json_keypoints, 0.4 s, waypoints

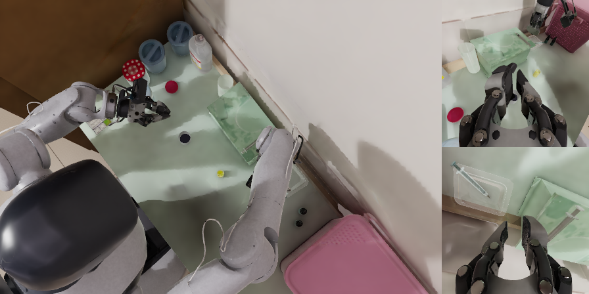R 520 -115 143, -1 -4 -100, -33 94 -3, 21. L 349 179 253, 70 -67 -25, -64 -74 19, 0. Camera 291 -147 1471, 10 12 -99, 78 -63 0
{"right": {"points": [520.7, -110.1, 263.4, 526.7, -133.9, 144.2, 513.2, -95.4, 142.8]}, "left": {"points": [264.9, 259.8, 283.2, 342.3, 171.8, 255.3, 355.2, 186.6, 251.5]}}

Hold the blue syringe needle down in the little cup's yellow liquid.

{"right": {"points": [542.4, -185.3, 180.1, 562.3, -210.2, 62.7, 533.9, -181.8, 58.8]}, "left": {"points": [264.9, 259.8, 283.2, 342.2, 171.8, 255.2, 355.1, 186.6, 251.4]}}
